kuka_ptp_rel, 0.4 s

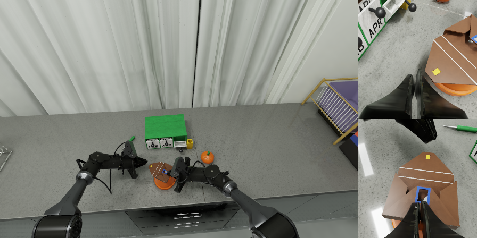R joints 24 85 -52 75 36 -95, 297 -9 103, 32 79 -53, 93 -37 2, 0. L joints -4 95 -66 -62 58 93, 363 107 97, 28 -76 -59, -94 -35 1, 0. Camera -50 -27 854, 66 -4 -75, -7 -100 0

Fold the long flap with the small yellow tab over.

R: PTP_REL {A1 -0.46, A2 0.29, A3 1.80, A4 4.09, A5 -0.09, A6 -4.62}
L: PTP_REL {A1 -0.16, A2 1.99, A3 5.34, A4 -4.20, A5 -3.14, A6 7.98}
